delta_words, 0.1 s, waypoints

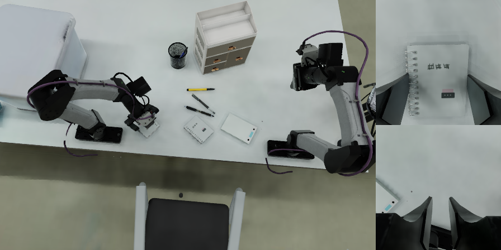R 441 831 483, -15 84 53, 96 0 27, 24. L -172 1018 380, 44 79 -43, -70 0 -71, 81. Camera 1036, 2 94 35, 100 -2 0

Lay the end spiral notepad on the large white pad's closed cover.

R right 0 tipaway 0 open 1 L right 29 up 23 away 11 tipaway 2 ccw 9 tipleft 4 close 41
